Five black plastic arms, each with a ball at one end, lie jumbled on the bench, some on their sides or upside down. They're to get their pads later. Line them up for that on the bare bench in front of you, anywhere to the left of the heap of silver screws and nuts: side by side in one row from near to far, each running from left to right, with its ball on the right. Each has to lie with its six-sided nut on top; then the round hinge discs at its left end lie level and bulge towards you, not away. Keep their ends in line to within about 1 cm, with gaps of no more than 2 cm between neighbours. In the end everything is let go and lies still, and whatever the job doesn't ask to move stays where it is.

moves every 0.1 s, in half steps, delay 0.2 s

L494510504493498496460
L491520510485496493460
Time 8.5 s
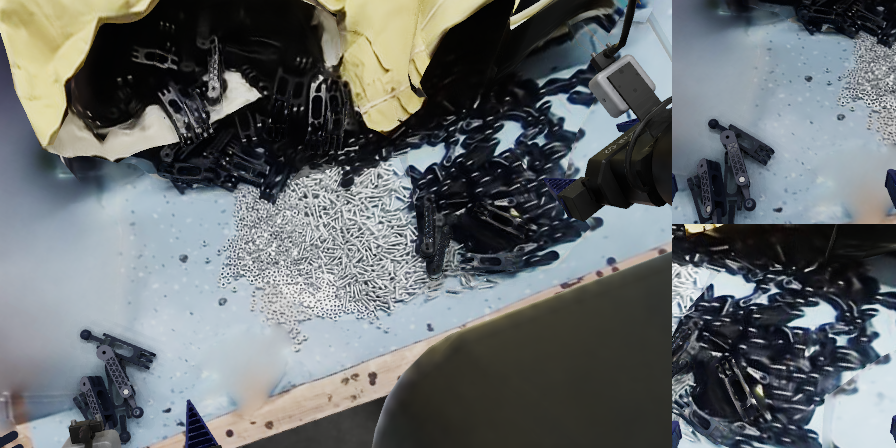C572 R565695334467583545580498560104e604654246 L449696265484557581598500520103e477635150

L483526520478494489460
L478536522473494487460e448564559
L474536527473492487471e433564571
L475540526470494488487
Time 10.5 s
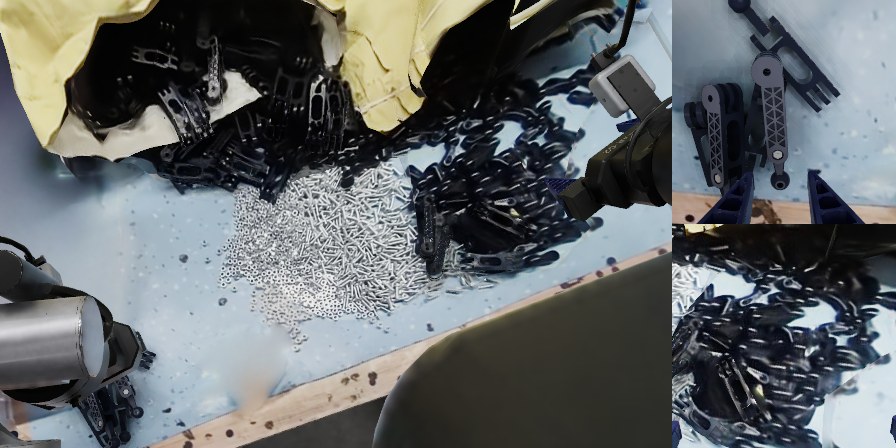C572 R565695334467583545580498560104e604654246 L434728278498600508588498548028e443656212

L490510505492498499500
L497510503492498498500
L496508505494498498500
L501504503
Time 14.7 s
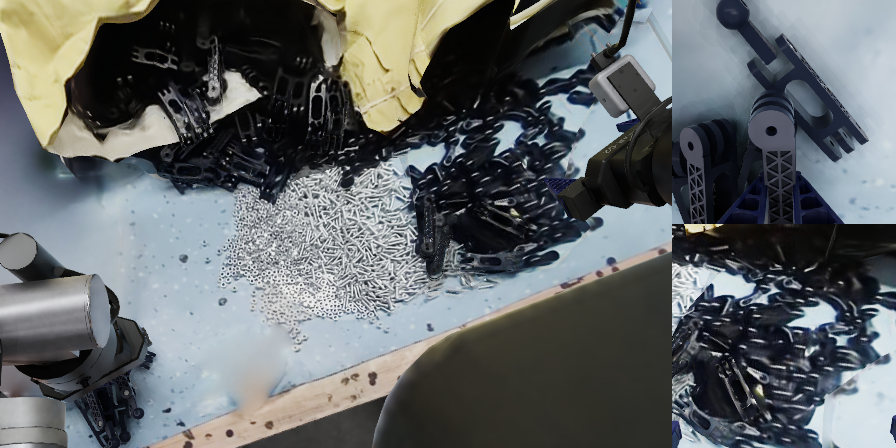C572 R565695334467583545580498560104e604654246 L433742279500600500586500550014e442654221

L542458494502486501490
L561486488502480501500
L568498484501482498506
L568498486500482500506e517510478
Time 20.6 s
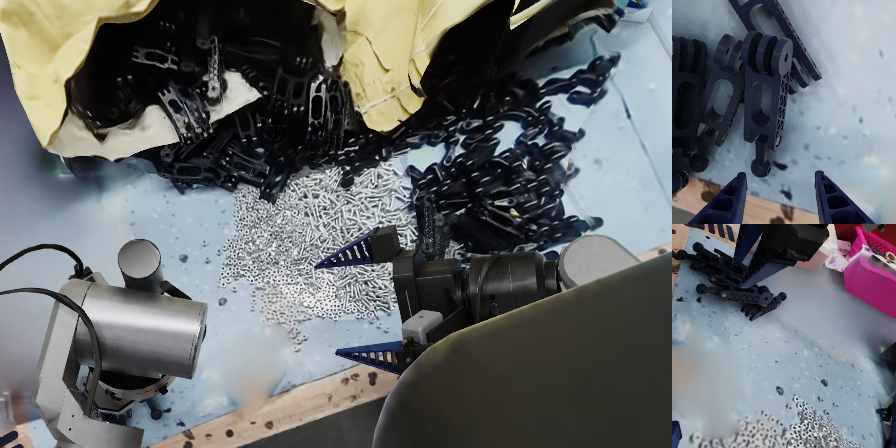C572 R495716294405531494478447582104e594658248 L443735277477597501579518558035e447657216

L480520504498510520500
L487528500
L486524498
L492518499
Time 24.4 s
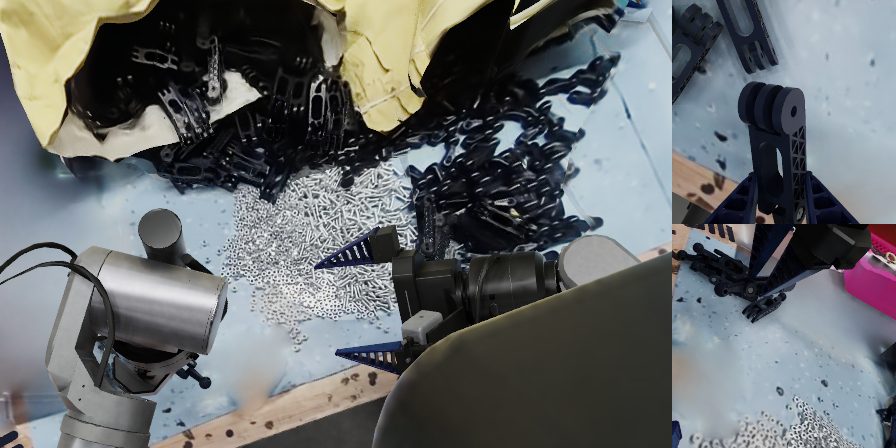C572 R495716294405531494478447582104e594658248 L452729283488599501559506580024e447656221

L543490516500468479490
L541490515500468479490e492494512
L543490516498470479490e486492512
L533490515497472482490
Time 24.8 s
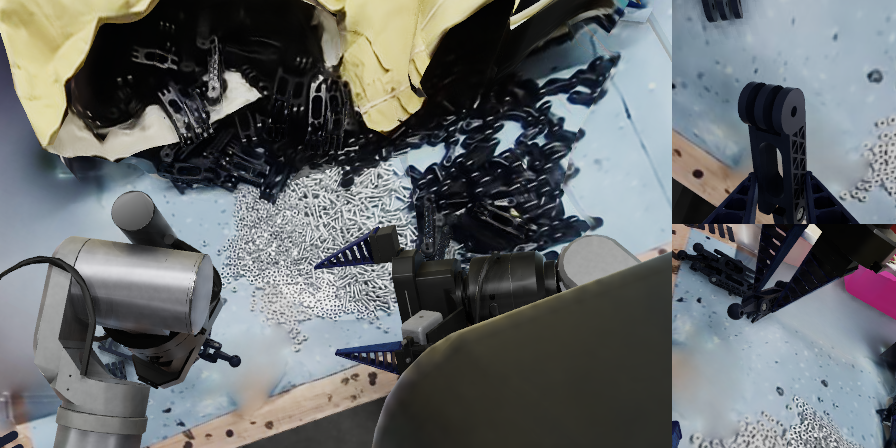C572 R495716294405531494478447582104e594658248 L461727286503600502539497592024e450656223

L541490517496468480490
L545490517494468479490
L541490515494470479490e490492511
L541490515494470479490e482490511
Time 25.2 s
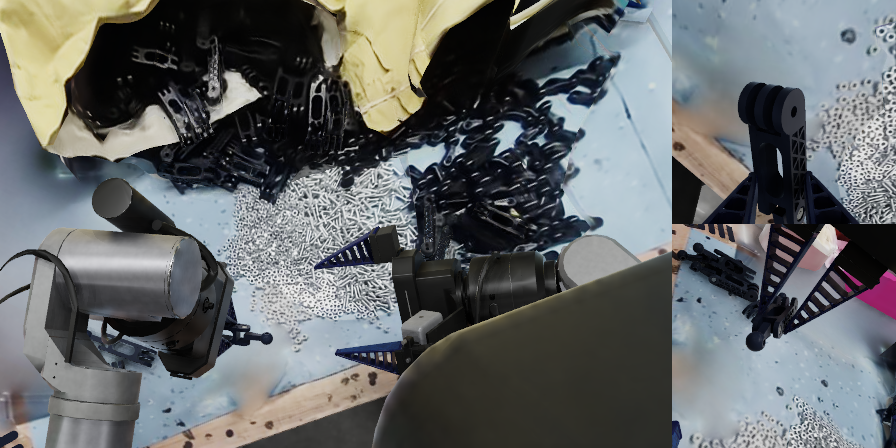C572 R495716294405531494478447582104e594658248 L469725290517599502516495599024e449656225

L534492513491472482490
L543488510493484489490
L542486505
L537488503e483492507
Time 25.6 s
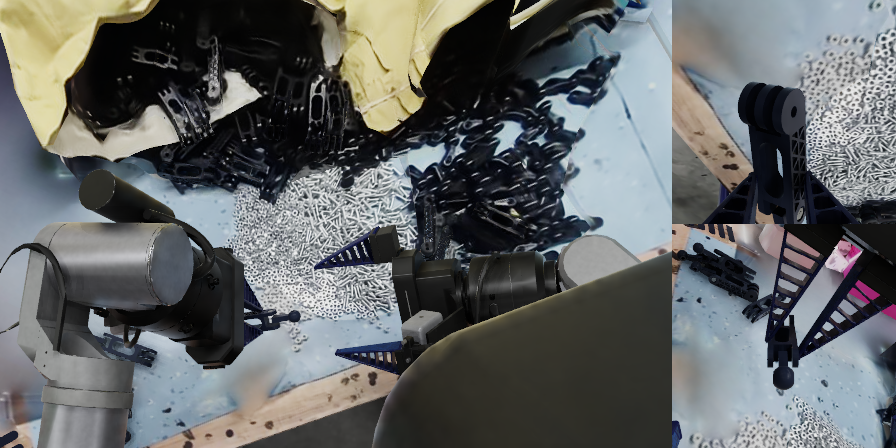C572 R495716294405531494478447582104e594658248 L478723293531595501493501600024e449654228

L530490503e473488506
L518494502
L520494502
L516494501
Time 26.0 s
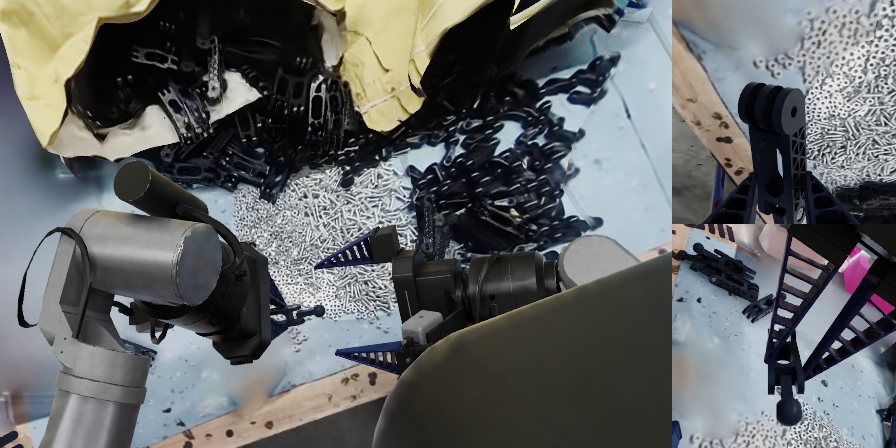C572 R495716294405531494478447582104e594658248 L484721293531595501493501600024e448654229

L516494501e484492505
L515494500e479488506
L508496502
L514496502
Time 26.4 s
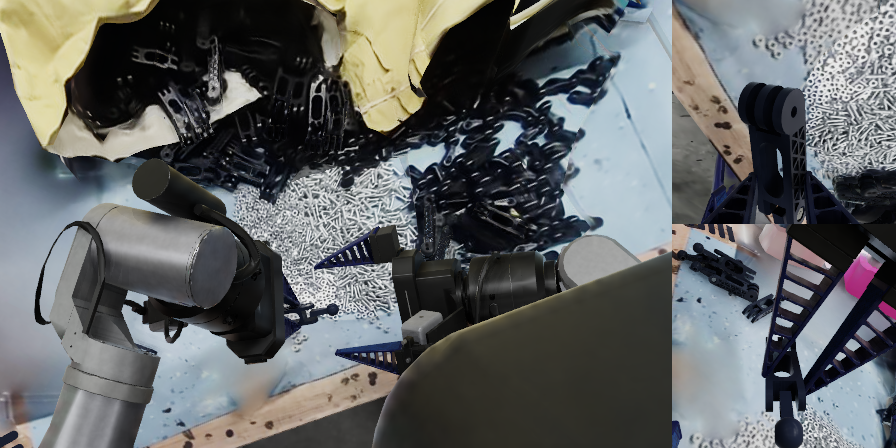C572 R495716294405531494478447582104e594658248 L487720293531595501493501600024e447653230

L512496502
L508498501e491494503
Le489494503
hold
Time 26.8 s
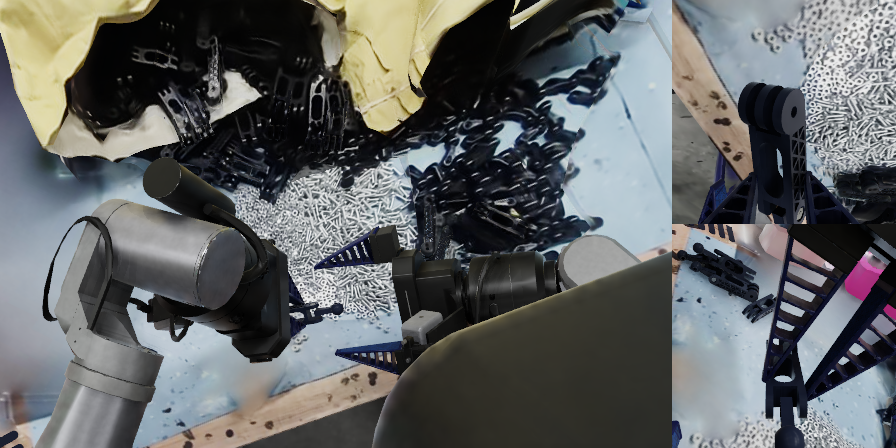C572 R495716294405531494478447582104e594658248 L489719293531595501493501600024e446652231

hold
hold
R500500500500500500460 L504498501
R500500500500500500460 L506498502
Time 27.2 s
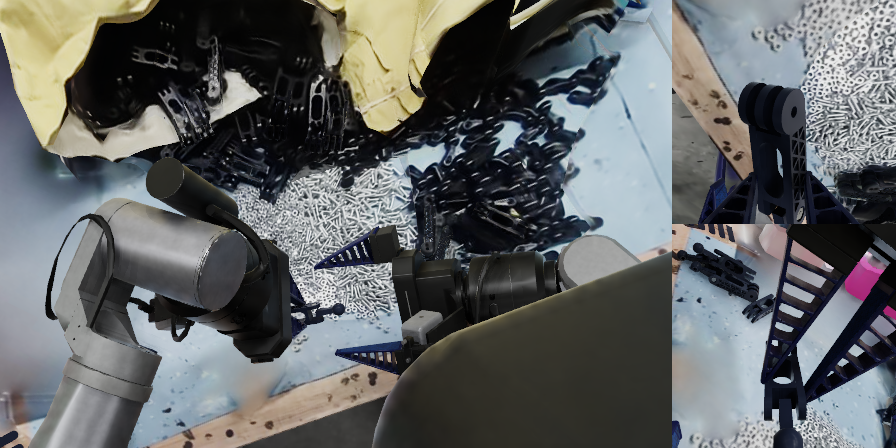C572 R495716294405531494478447582104e594658248 L489719293531595501494501600024e445651231

R500500500500500500460 L508498501
R500500500500500500461 L508498501
R500500500500500500474 L510498501
R500500500500500500490e510496509 L510498503e490492505
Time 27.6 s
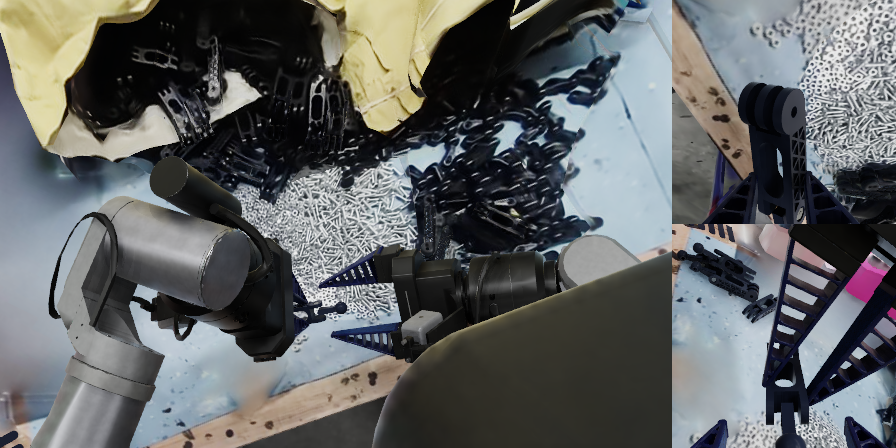C572 R495716294405531494478447582051e594658248 L490719294531595501494501600024e445651232

Re511496512 L508498501e487492506
R502502501503498499477 L500500500
R500500500500500500477
R502500501500500500487
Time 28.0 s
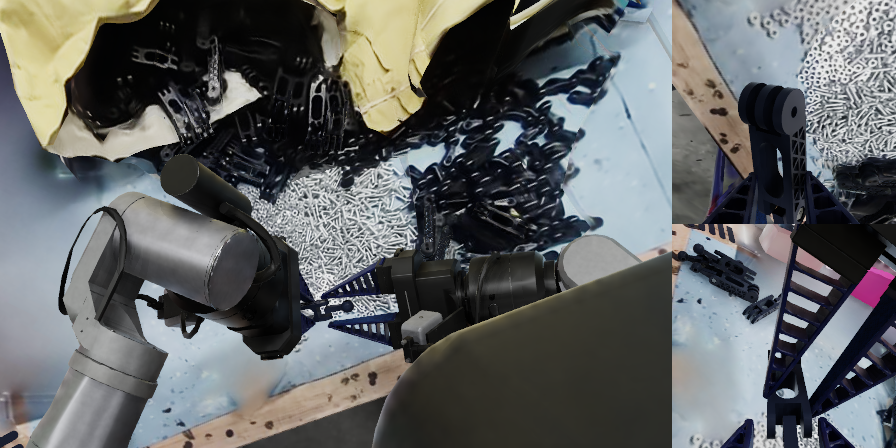C572 R495716294405531494478447582028e595658249 L491719294531595501494501600024e444651233

R502500501500500500490
R500500500500500500490
R500500500500500500490
L499500502502500501514
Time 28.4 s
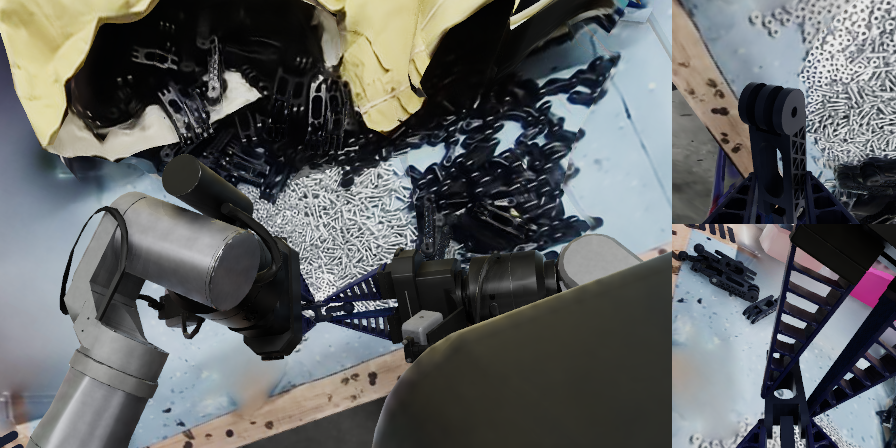C572 R495716294405531494478447582020e595658249 L492719294531595501494501600024e444650233

L500500500502500501512
R500500500506498500490 L498500499500500500509
R500500500513496500490 L497502497
R500500500541486503490
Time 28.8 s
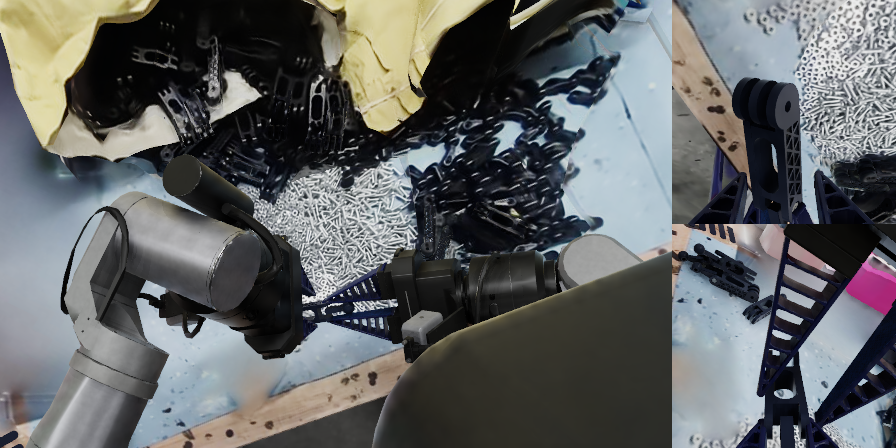C572 R495716294405531494477446581020e595658249 L492718294531595502494500600035e444650233

R500500500568478505490
R502502501572478506490
R502500501573478507490
R502500501574476505490
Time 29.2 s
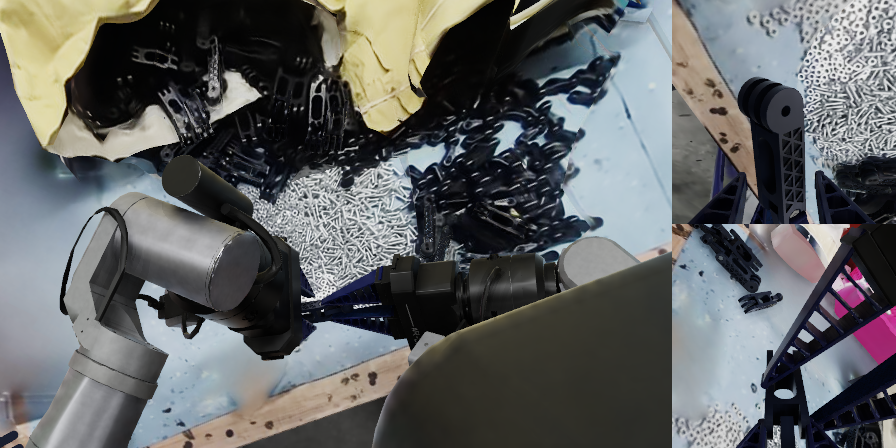C572 R495716294405531494470416545020e594658248 L492718294531595502494500600035e444650233

R502500501574476505490e498500506 Le491494503
R501500503541488503490e502498507 L500500500500500500470e491494503
R500504500506498500490 L499500502500500500470
L502500501500500500484
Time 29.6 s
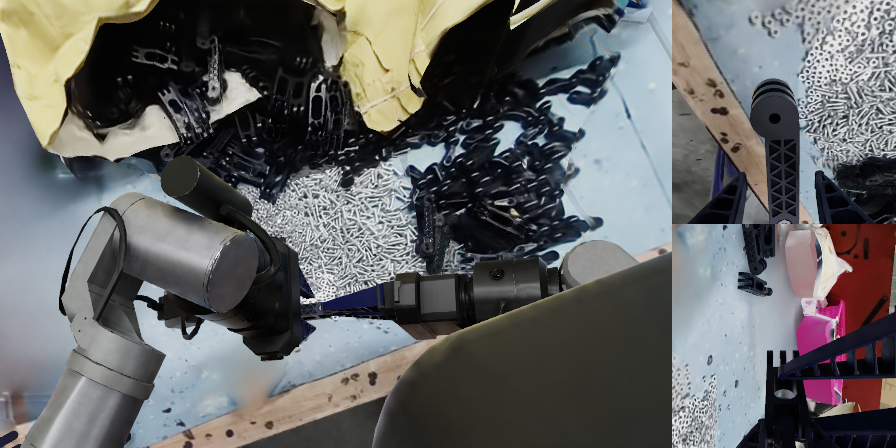C572 R495716294405531494469405499020e593659247 L491718294531595502494500600029e443650233

L503500499500500500493
L502500501500500500493
L502500501501500498493
R499500502500500500521
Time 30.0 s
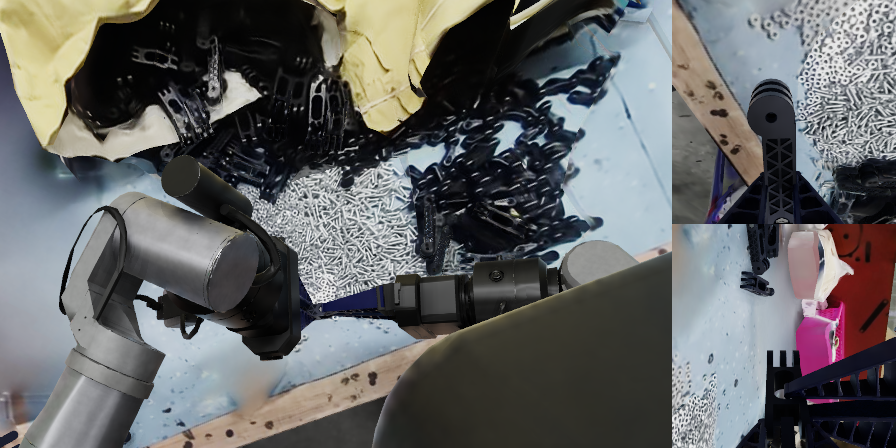C572 R495716294405531494469405498020e593659248 L491719294530595502494500600013e443650233

R499500502500500500521
R500498500500500500514
hold
hold
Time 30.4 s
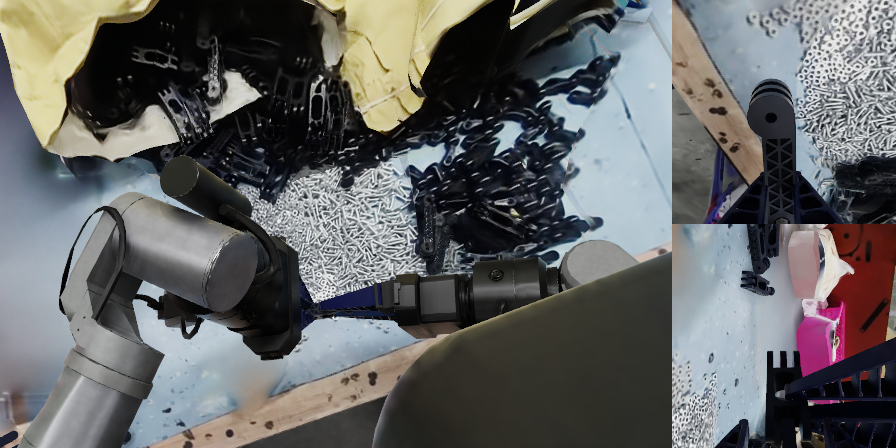C572 R495716294405531494469405498039e593659248 L491718294531595502494500600014e443650233

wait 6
L490502499
L479506500
L455514496
L437522492499498502490
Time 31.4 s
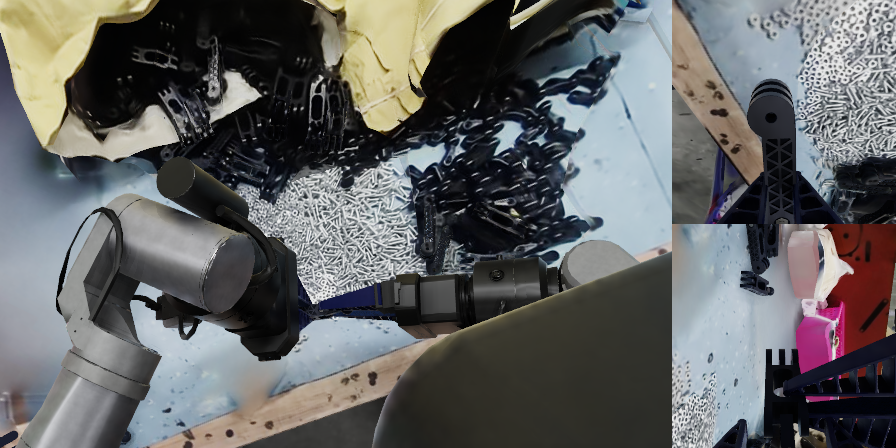C572 R495716294405531494469405498040e593659248 L490719294531595502494500600014e442650232

L449518494
L457518482495488509490
L449522469493482515490
L459518472494488511490
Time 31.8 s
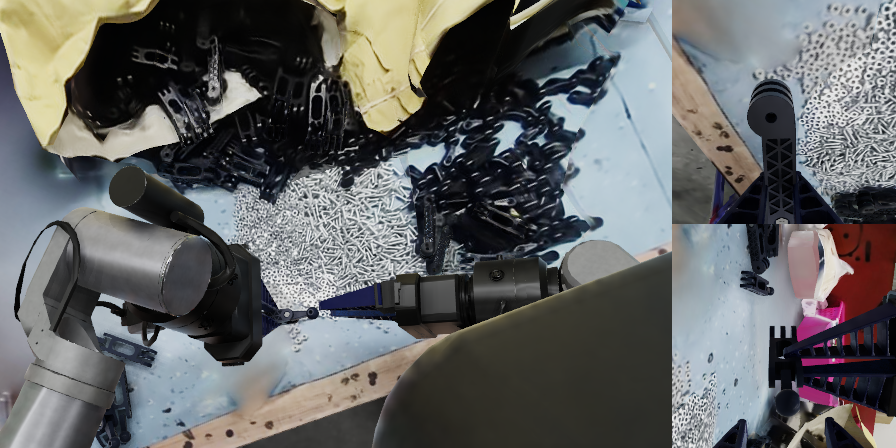C572 R495716294405531494469405498040e593659248 L480722293530596502492500600014e438649229

L464518469496484513490
L453522462494476519490
L468516469494486511490
L469514471498486512490
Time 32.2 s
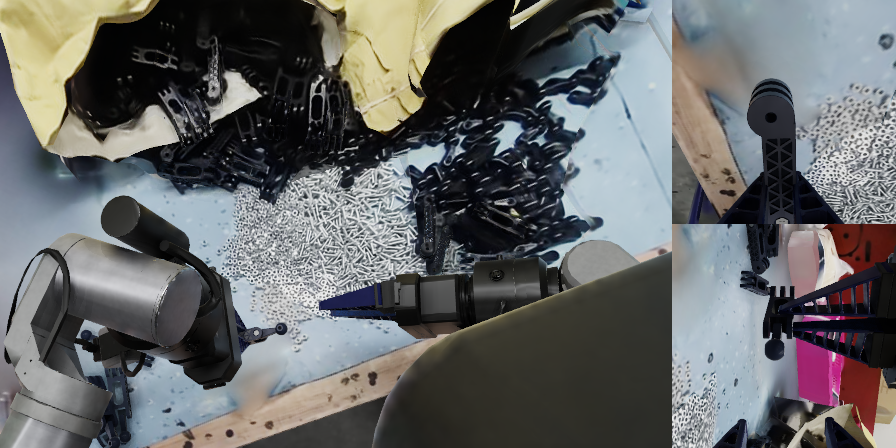C572 R495716294405531494469405498040e593659248 L471726287519598502478503598014e436650224

L455518464496478518490
L470516469496486511490
L469514471498484512490e506510468
L457520463498478518490e508512461
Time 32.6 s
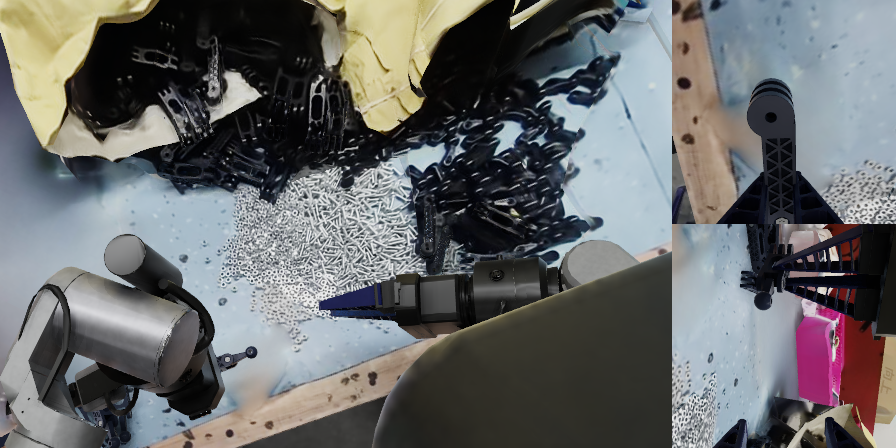C572 R495716294405531494469405498040e593659248 L463730280509600501465503594014e435651217

L472516470498484512490
L493526489
L498538499
L501542496
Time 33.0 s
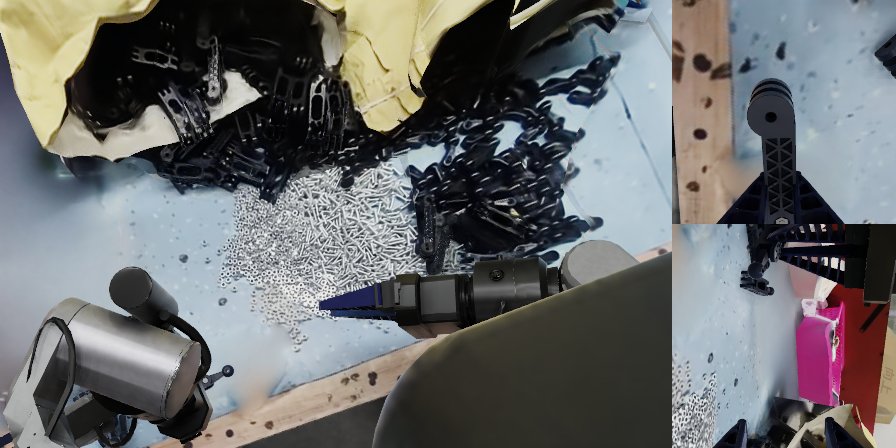C572 R495716294405531494469405498040e593659248 L456733275500600501455500589014e436652212

L501534496
L501526498
L501522498
L502518501
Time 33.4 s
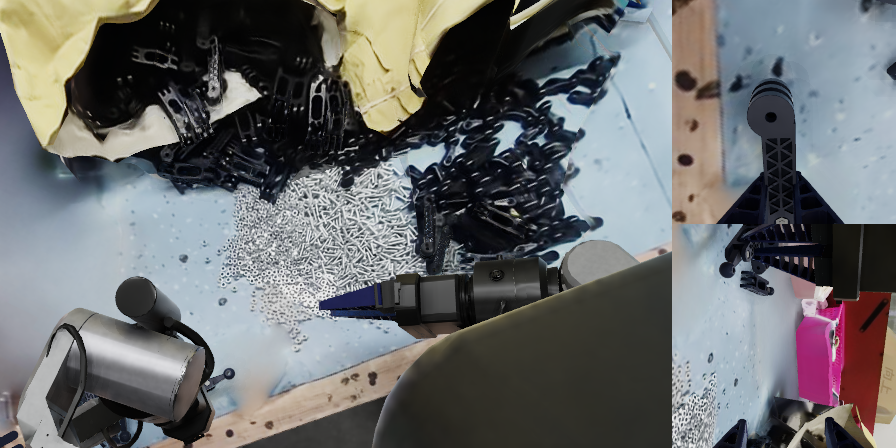C572 R495716294405531494469405498040e593659248 L456741274500600501455499589014e437653212

L502514501
L502512501
L500510500
L502510501
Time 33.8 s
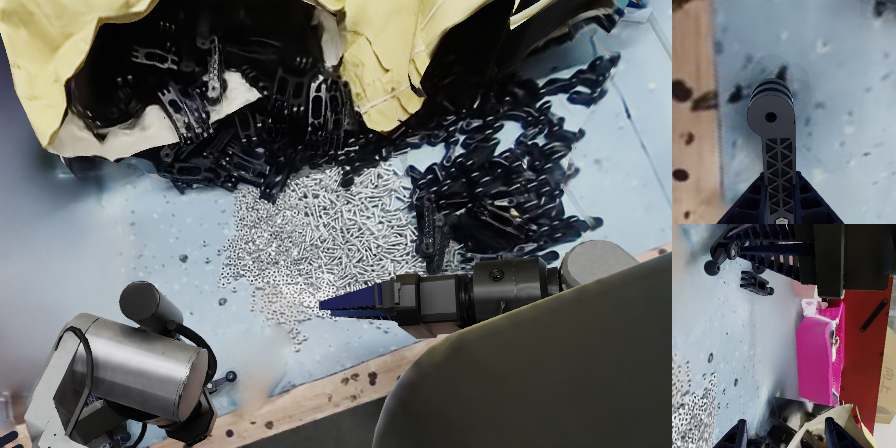C572 R495716294405531494469405498040e593659248 L456744274500600500455500589014e438654212

L501512503
L501508503
L499502502500500500514
L500502500500500500507
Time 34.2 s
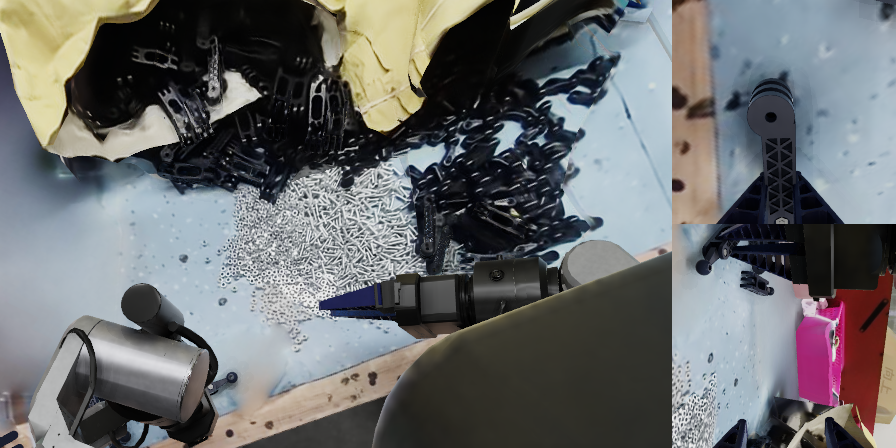C572 R495716294405531494469405498040e593659248 L456746274500600500455500589013e439654213

hold
hold
hold
hold
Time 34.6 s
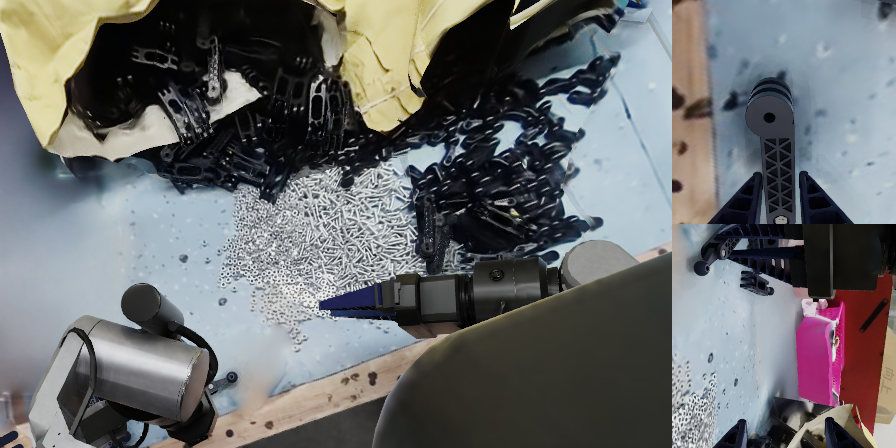C572 R495716294405531494469405498040e593659248 L456746274500600500455500589020e439654213

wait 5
L500486500
L500472500
L490446499501504496500
L483428494501506492500
L458450487505514485492
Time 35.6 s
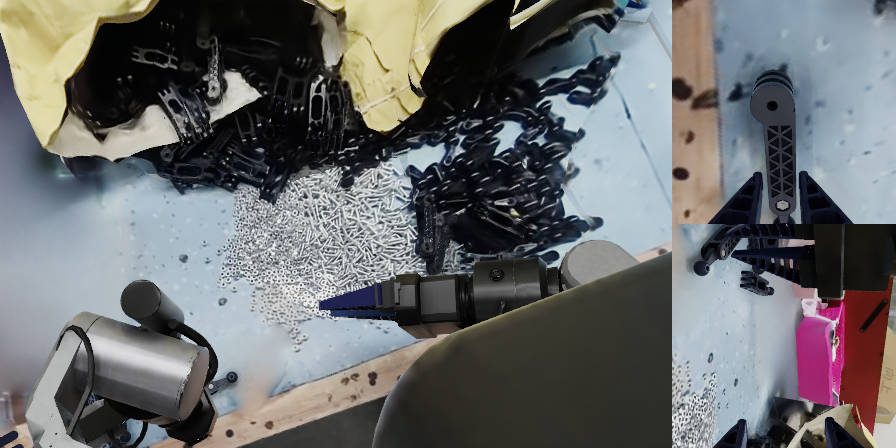C572 R495716294405531494469405498040e593659248 L456742274501600500455500589020e437653212

L444478478507524477492
L452494478502512486500
L454496481502510486500
L447496475505522477500
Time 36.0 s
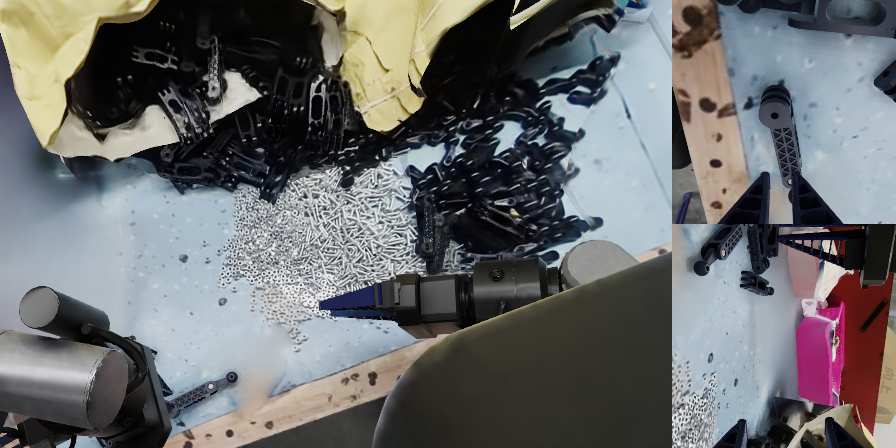C572 R495716294405531494469405498040e593659248 L449734271513599502466503594013e428648206

L445500480504512489500
L457498484504508489506e490492491
L462496481506514483506e492492493
L452498478505510485500
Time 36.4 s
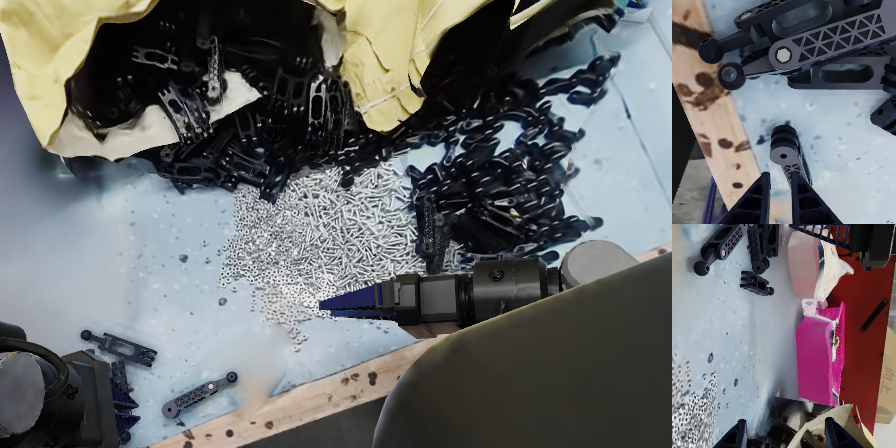C572 R495716294405531494469405498040e593659248 L441733267525597503478502598013e424644204

L473498487502506492500
L475498492502504494500
L479496493505508491500
L472498489502504492500
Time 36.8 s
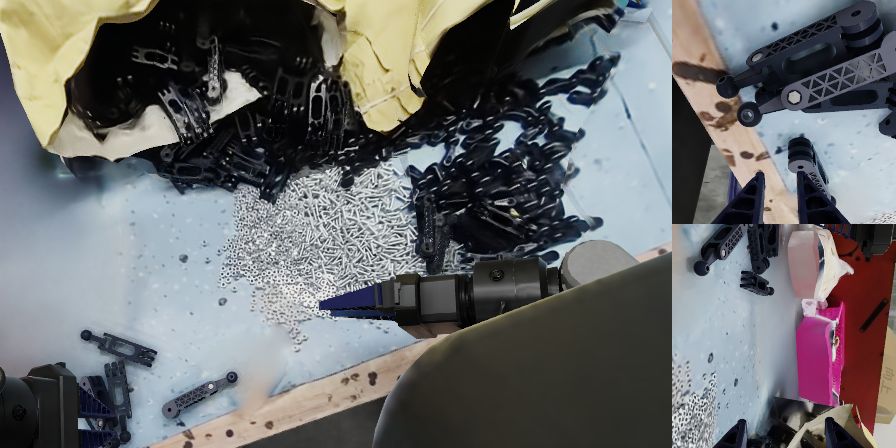C572 R495716294405531494469405498040e593659248 L434732264535594504486501599018e422642203

L479496493502504494500
L483496494501504496500
L485496495501504496500
L485498495501502496500
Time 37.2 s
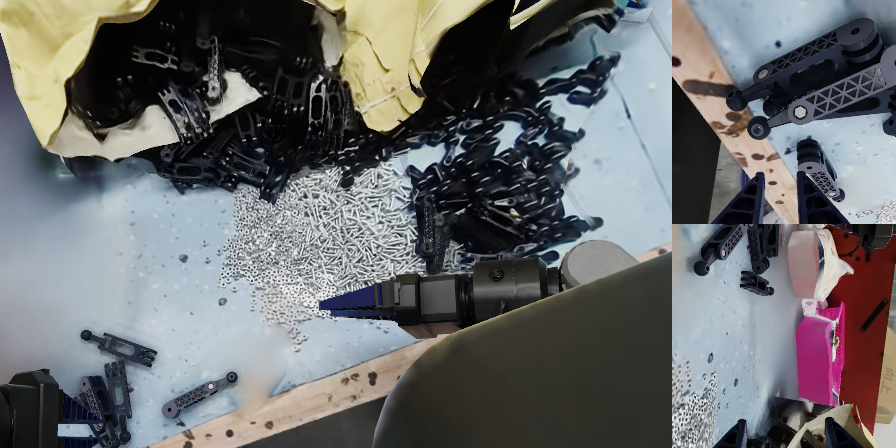C572 R495716294405531494469405498040e593659248 L431732262540592504491499600018e421641205

L484498497503502497500
L487496496503504497500
L490496497
L494498500518538502500
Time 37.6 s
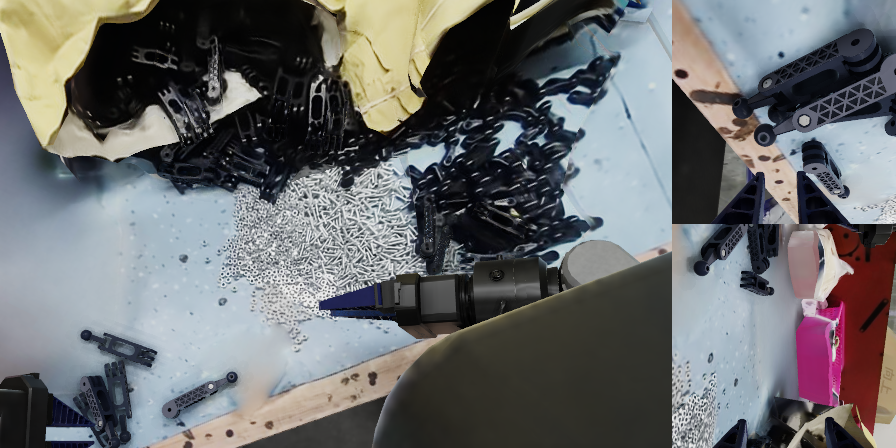C572 R495716294405531494469405498040e593659248 L429732261543590505494497600018e421641206

L496498501537576503500
L497498501541584505500
L496498501541584505500
L497496501541586505500
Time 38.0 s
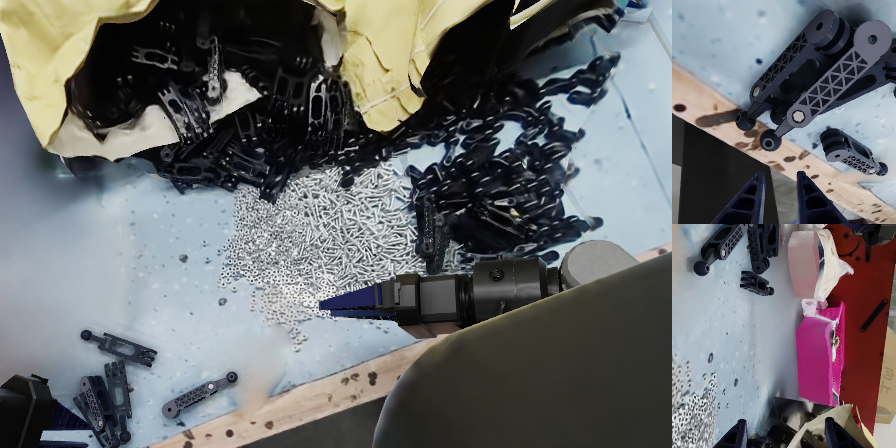C572 R495716294405531494469405498040e593659248 L428732261543590505531480593018e420640207

L497496501541586505500
L499498502524548504500
L499498504506510502500
hold
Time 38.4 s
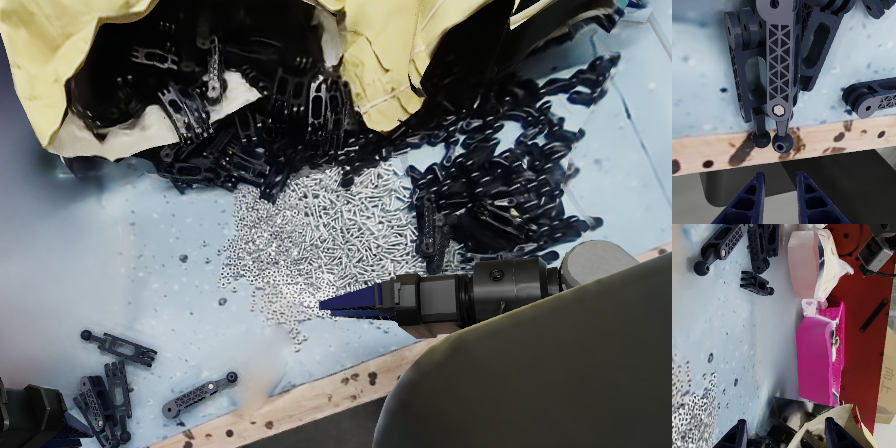C572 R495716294405531494469405498040e593659248 L428732261544590505577460550018e420639208

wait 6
L506514500
L512528502500498500500
L518530502
L514524502
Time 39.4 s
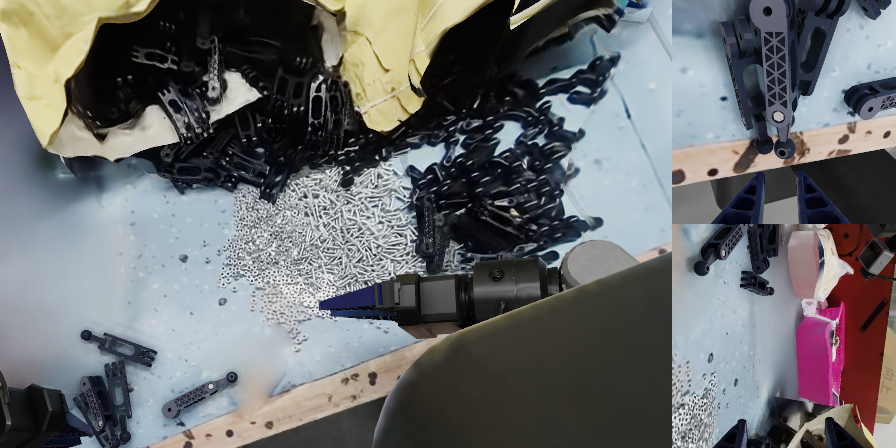C572 R495716294405531494469405498040e593659248 L428734261543590505578460547018e420640209

L510520501
L508516501
L508514501
L508514502499498497500
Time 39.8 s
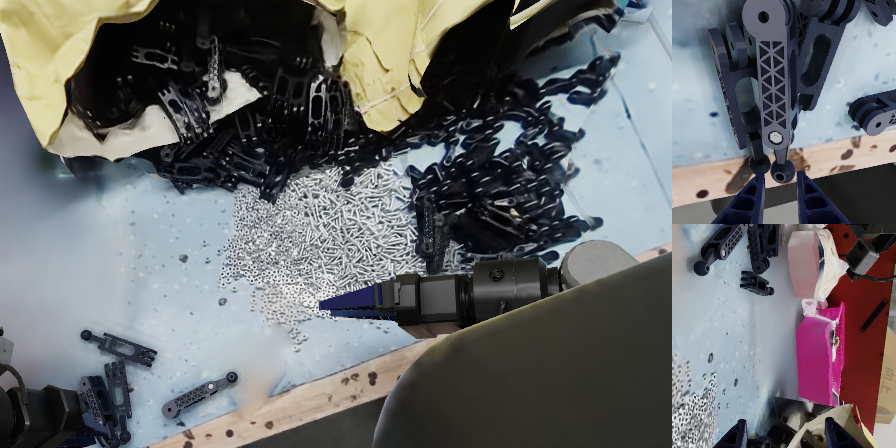C572 R495716294405531494469405498040e593659248 L430738262543590505578460548018e422642211

L506510502
L506508502
L508510501
L508510501
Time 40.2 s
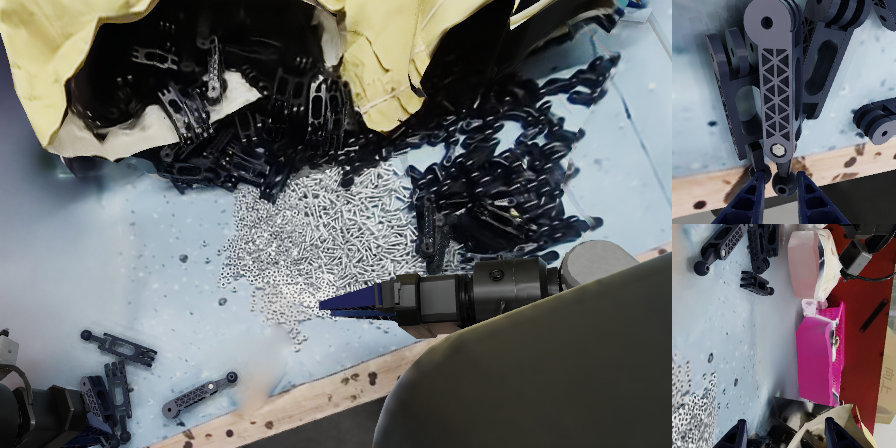C572 R495716294405531494469405498040e593659248 L431740262544590505578460549018e423643212

L504506499
hold
hold
hold
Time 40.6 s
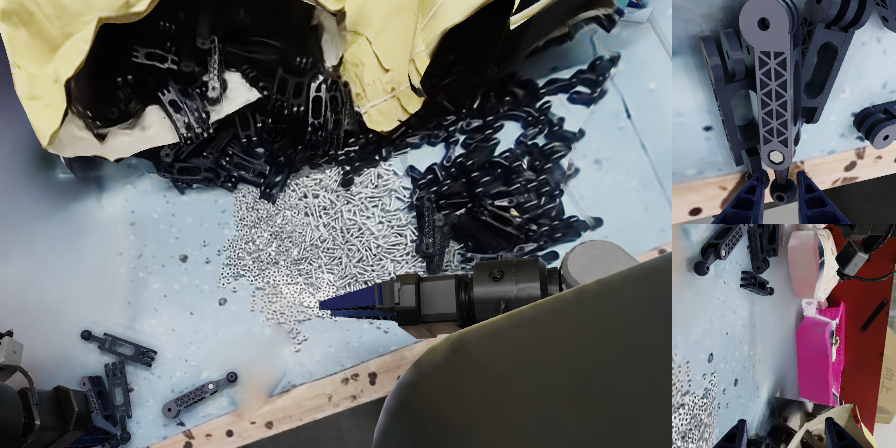C572 R495716294405531494469405498040e593659248 L432741262544590505577460549018e424643212

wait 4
L502500501500500500482
L500500500500500500482
L500500500500500500490
L500500500500500500490
L500500500500500500490
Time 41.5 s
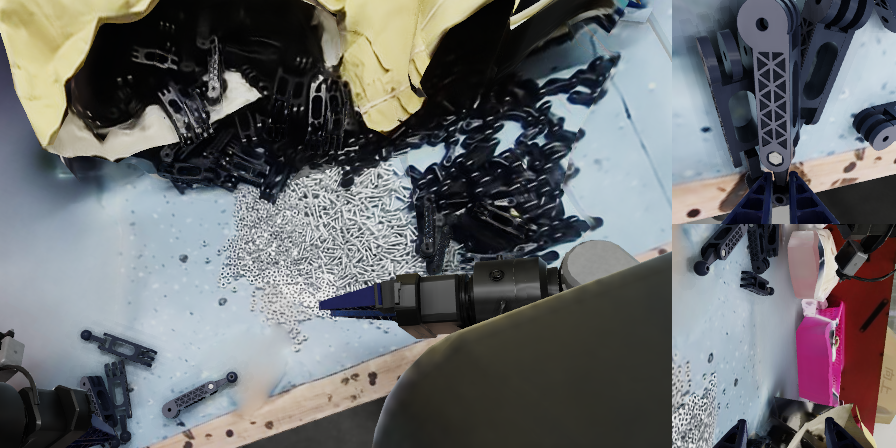C572 R495716294405531494469405498040e593659248 L432741262544590505577459549010e423643212

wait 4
L500488500
L500476500
L511458512498494508490
L526448523496490513490
L546468534494490517490
L553494538491484520490
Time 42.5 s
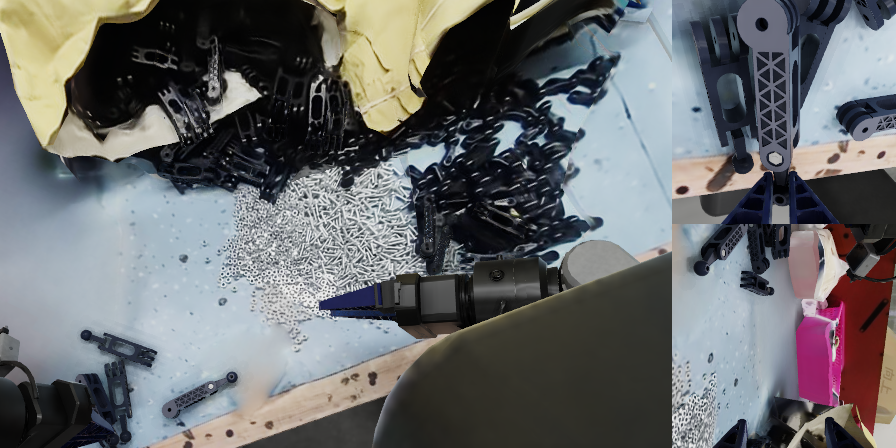C572 R495716294405531494469405498040e593659248 L434734264539592505576465554010e422642209

L545500531496490513490
L544498533498490514490
L548502539493482521490
L550498533496492511490
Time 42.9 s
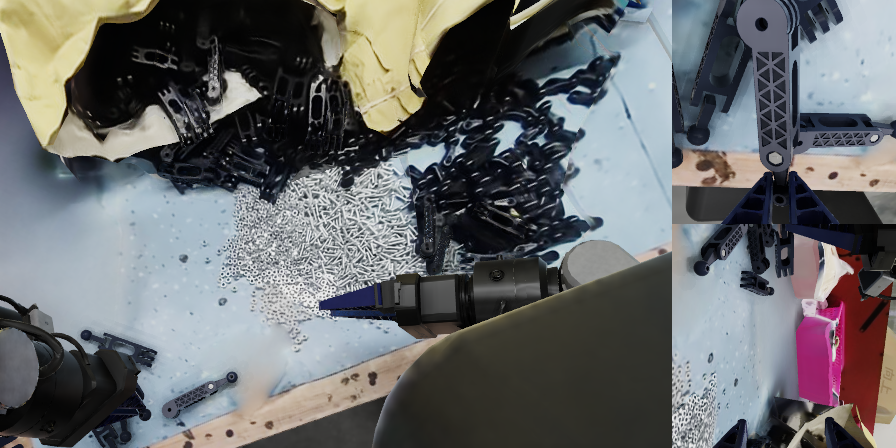C572 R495716294405531494469405498040e593659248 L442734270525597503573479566010e424644211

L542498532498490514490
L545504537495480522490
L550498533498490512490
L541500530498490514490
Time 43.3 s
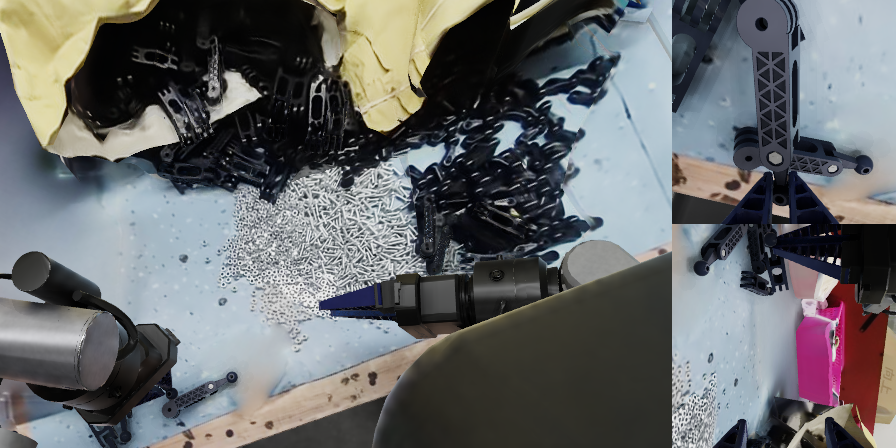C572 R495716294405531494469405498040e593659248 L450735276514599502567489573010e429647216

L538502533496484520490
L547500532498488514490
L517500514498452508490e540520507
L501500503499416502490e538526481
